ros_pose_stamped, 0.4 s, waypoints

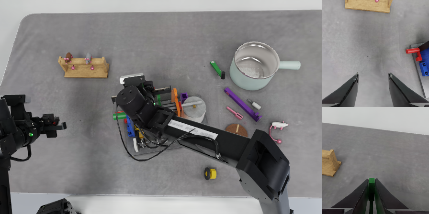R 404 97 174, 89 17 -41, 19 -98 1, 7. L 251 332 214, 59 -9 -80, 2 -99 12, 33. Camera -1 2 866, 41 4 -91, 2 -100 -3
right_pose: {position: {x: 0.4043, y: 0.0973, z: 0.1739}, orientation: {x: -0.837, y: -0.081, z: -0.539, w: 0.049}}
right_gripper: {position: 0.0069}
left_pose: {position: {x: 0.2508, y: 0.3318, z: 0.2143}, orientation: {x: 0.948, y: 0.027, z: 0.311, w: 0.057}}
left_gripper: {position: 0.0332}

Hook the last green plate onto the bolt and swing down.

right_pose: {position: {x: 0.3962, y: 0.0967, z: 0.1759}, orientation: {x: -0.820, y: -0.079, z: -0.564, w: 0.056}}
right_gripper: {position: 0.0000}
left_pose: {position: {x: 0.2508, y: 0.3320, z: 0.2143}, orientation: {x: 0.948, y: 0.027, z: 0.311, w: 0.056}}
left_gripper: {position: 0.0340}
